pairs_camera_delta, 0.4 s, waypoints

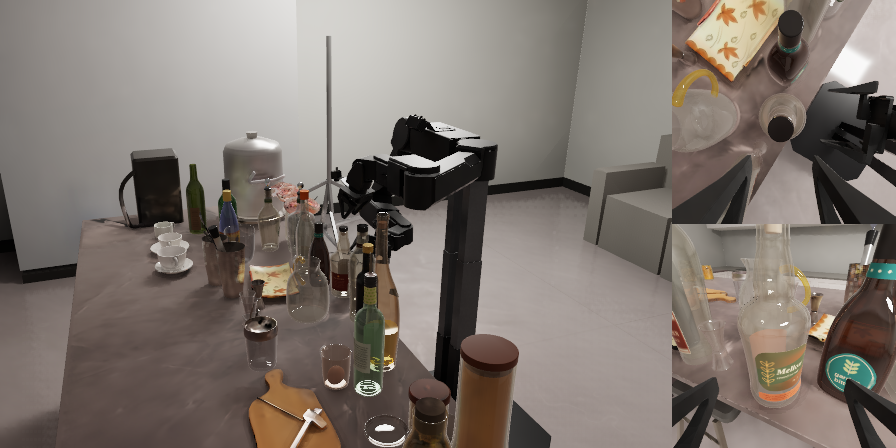R 85 106 1991, -72 33 -61, -69 -26 68, 99. L 42 -34 1851, -27 81 53, 64 -26 72, 47. Camera 887, 0 -94 -34

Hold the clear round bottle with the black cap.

R: position x=-2 y=+18 z=-7 rotation rx=-0.7 ry=-1.3 rz=-0.3 | L: position x=+0 y=+0 z=+0 grip=+1
